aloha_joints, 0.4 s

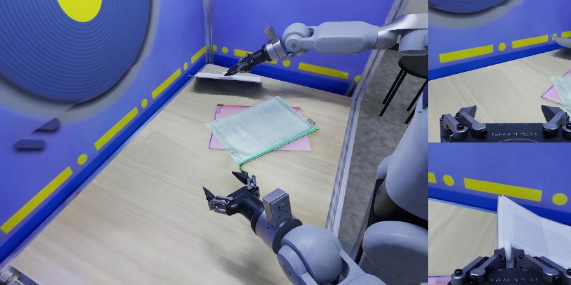R joints -40 37 -5 77 49 -23 -16, 661 -356 115, 77 32 -55, 38 -92 0, 9. L joints 101 -49 -20 -125 -28 12 -6, 413 135 136, 84 -42 -34, -44 -90 0, 88. Camera 213 483 685, 36 -60 -72, -86 -51 -1
[1.769, -0.862, -0.341, -2.178, -0.490, 0.202, -0.101, 0.87, -0.692, 0.641, -0.095, 1.347, 0.853, -0.403, -0.282, 0.09]

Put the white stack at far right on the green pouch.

[1.769, -0.862, -0.341, -2.178, -0.490, 0.202, -0.101, 0.87, -0.764, 0.562, -0.091, 1.440, 0.864, -0.350, -0.349, 0.00]
